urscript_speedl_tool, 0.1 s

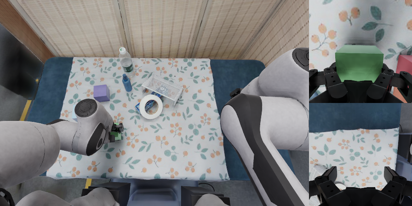R 260 553 176, 0 100 2, -4 2 -100, 85. L -221 808 188, 0 100 0, -100 0 -10, 65. Camera 879, -1 92 39, 100 1 0

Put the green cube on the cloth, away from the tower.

speedl(in_tool([0.000, 0.000, 0.000, 0.00, 0.00, 0.00]), a=5) # right
rq_move(0) # right
speedl(in_tool([0.003, -0.003, 0.057, 0.00, 0.00, 0.00]), a=5) # left
rq_move(182) # left
